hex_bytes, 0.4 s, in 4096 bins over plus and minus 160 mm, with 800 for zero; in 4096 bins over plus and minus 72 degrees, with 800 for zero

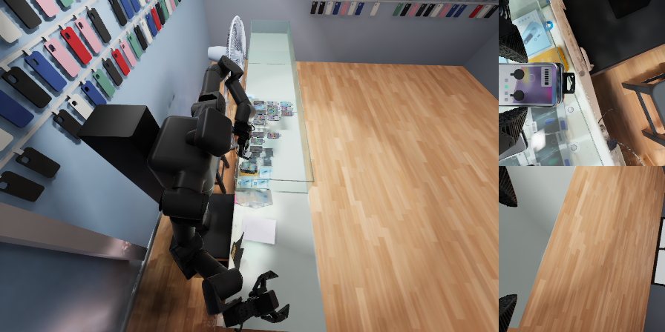R 148 888 -30, 76 60 25, 33 -2 -94, 95. L -32 1021 747, 0 100 0, 43 0 90, 54. Camera 1208, 0 85 53, 100 0 0

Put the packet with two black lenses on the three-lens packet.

8008008008008008000007FC7F37747FE7FB7E331F
